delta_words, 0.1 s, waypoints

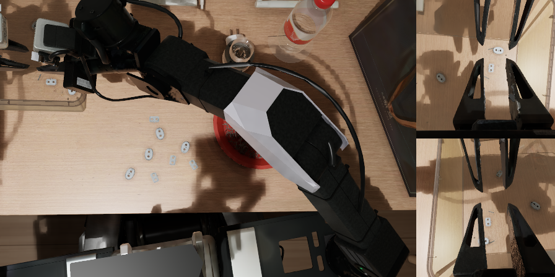R -195 692 199, -86 51 6, 6 -1 100, 23. L -231 683 199, 65 75 6, 8 0 -100, 21. Camera 850, 8 99 11, 100 -8 0

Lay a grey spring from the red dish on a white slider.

R right 0 tipright 1 open 1 L up 1 tipaway 0 open 1
